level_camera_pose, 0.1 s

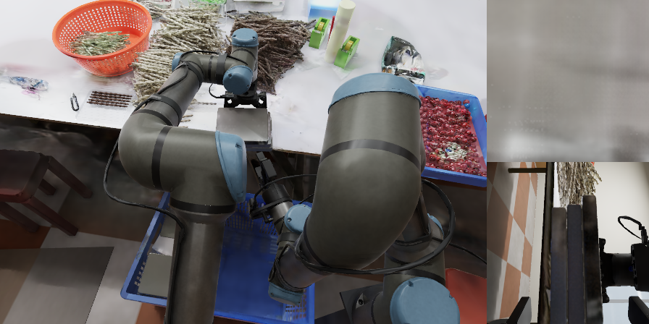R 48 811 506, -36 -1 93, 0 -100 -1, 87. L 7 838 715, 0 100 -9, -100 0 2, 88. Camera 844, 0 85 52, 100 0 0
R512703376464499593500400499087 L502709429500600491400500502088

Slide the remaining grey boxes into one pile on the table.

R512703376464499593500400499088 L500709427501600491400500491088
